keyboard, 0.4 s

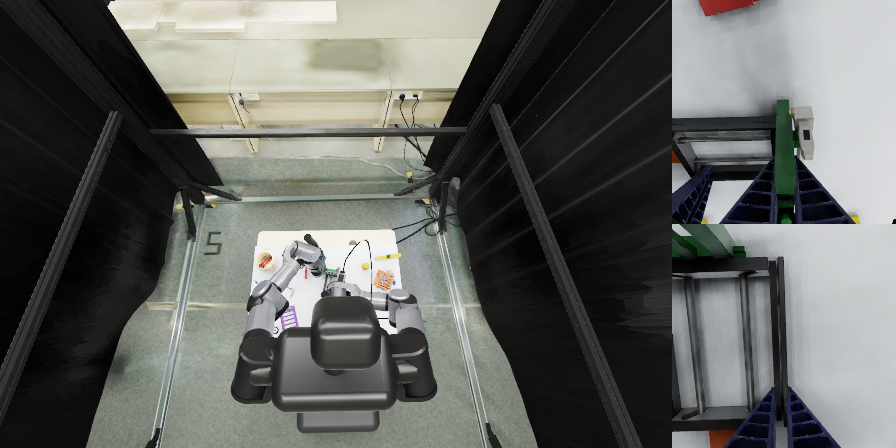R 30 1427 247, 5 97 25, 98 0 -17, 10. L -50 1373 366, 24 97 -4, 17 0 99, 13. Camera 1440, 1 91 42, 100 -1 0

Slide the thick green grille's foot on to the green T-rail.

R> d2 x10 L> a2 w1 j1 x13
